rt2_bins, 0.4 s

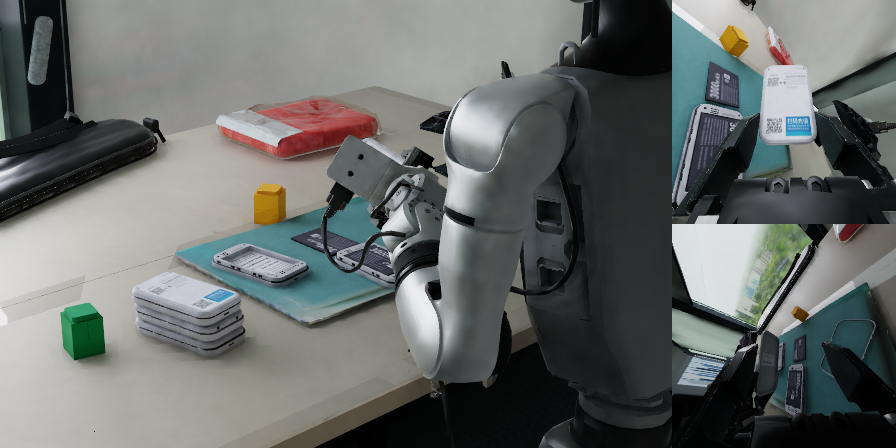R 323 -109 115, 82 54 -17, 17 -52 -83, 72. L 297 -16 99, 83 -51 -20, -14 -55 82, 59. Camera -626 849 550, 71 -60 -37, -65 -76 0

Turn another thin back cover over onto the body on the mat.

0 121 119 116 73 132 119 30 124 132 115 183 136 134 104
